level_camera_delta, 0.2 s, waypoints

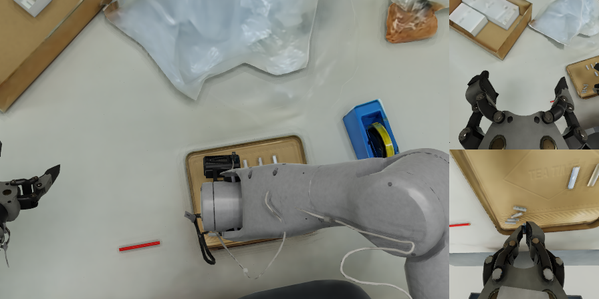R 15 1158 134, 0 100 -1, 100 0 7, 6. L -336 939 214, 9 59 80, 99 1 -12, 121. Camera 1201, 0 97 24, 100 0 0

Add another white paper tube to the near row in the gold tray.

R515498533501496500495
